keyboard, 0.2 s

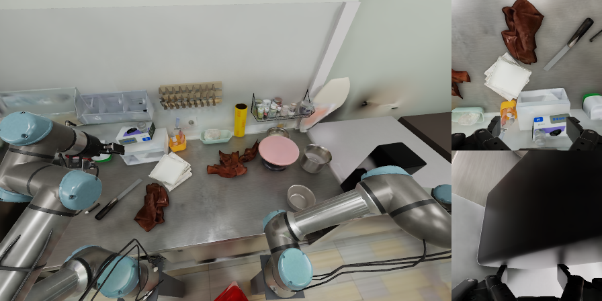R 844 872 488, -55 63 55, -10 -70 71, 71. L -443 514 440, -2 86 51, -100 1 -6, 88. Camera 925, 0 75 66, 100 0 0

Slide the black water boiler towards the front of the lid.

R> a2 x1
